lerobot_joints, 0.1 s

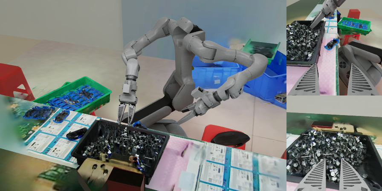R joints -21 3 -63 -84 78 -60 -28, 517 354 153, 38 65 -65, 86 -50 0, 43. L joints 165 23 -85 -136 -41 25 -71, 205 421 163, 56 -43 -71, -61 -79 -1, 100. Camera 837 1549 1178, -28 -78 -56, -94 34 0
{"right_j1.pos": -21.3, "right_j2.pos": 3.0, "right_j3.pos": -63.4, "right_j4.pos": -84.1, "right_j5.pos": 77.6, "right_j6.pos": -60.2, "right_j7.pos": -28.3, "right_grip.pos": 36, "left_j1.pos": 164.6, "left_j2.pos": 22.6, "left_j3.pos": -85.1, "left_j4.pos": -135.7, "left_j5.pos": -40.5, "left_j6.pos": 24.8, "left_j7.pos": -71.4, "left_grip.pos": 84}

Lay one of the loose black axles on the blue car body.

{"right_j1.pos": -20.6, "right_j2.pos": 3.6, "right_j3.pos": -63.7, "right_j4.pos": -83.5, "right_j5.pos": 77.2, "right_j6.pos": -59.8, "right_j7.pos": -27.8, "right_grip.pos": 36, "left_j1.pos": 164.6, "left_j2.pos": 22.6, "left_j3.pos": -85.1, "left_j4.pos": -135.7, "left_j5.pos": -40.5, "left_j6.pos": 24.8, "left_j7.pos": -71.4, "left_grip.pos": 85}
